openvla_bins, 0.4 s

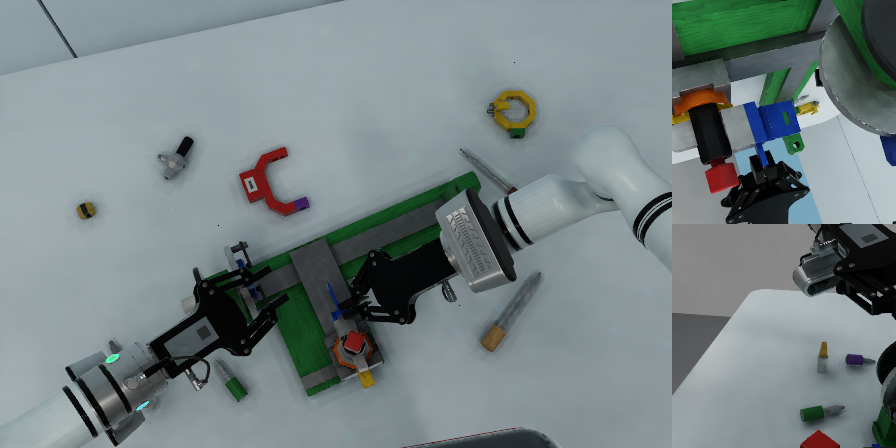R 16 97 954, -81 47 36, -40 -88 26, 4. L -73 69 885, 77 -51 38, -52 -85 -7, 28. Camera 1063, 0 -27 -96

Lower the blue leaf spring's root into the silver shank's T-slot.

129 129 130 128 130 127 79 128 119 117 133 108 145 171
